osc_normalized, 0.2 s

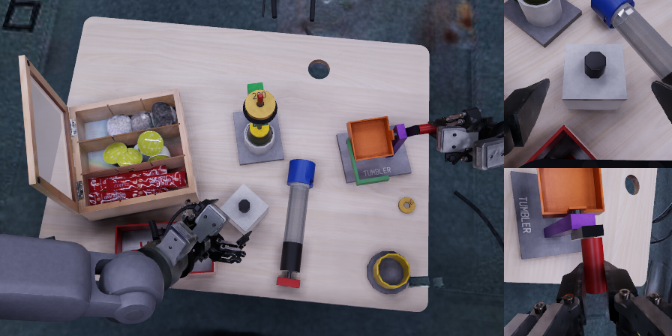R 575 -309 167, 41 38 -83, 84 21 51, 19. L 386 50 105, 56 -43 -71, -62 -79 0, 87. Camera 169 -5 1165, 29 3 -96, 9 -100 0

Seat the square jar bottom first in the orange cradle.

[0.033, 0.011, 0.006, 0.000, 0.000, 0.000, 1.00, 0.000, 0.000, 0.000, 0.000, 0.000, 0.000, -1.00]
